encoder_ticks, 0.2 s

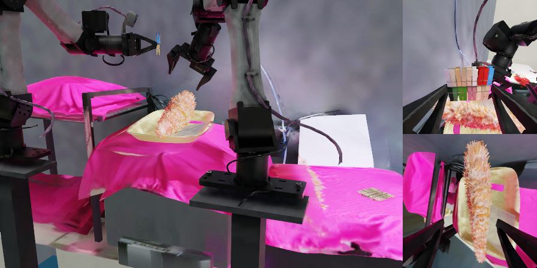R joints 33 105 90 -41 -17 32, 364 -9 488, 28 54 -80, 20 -84 -50, 89. L joints -9 91 50 40 58 -1, 385 105 586, 39 -92 0, -92 -39 2, 72. Camera -684 -475 591, 90 36 -23, 37 -93 0
2428,3240,3067,1579,1854,2409,89,1947,3081,2622,2503,2710,2041,72

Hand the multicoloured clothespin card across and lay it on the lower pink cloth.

2376,3208,3030,1661,1671,2453,90,1947,3081,2622,2503,2710,2041,66
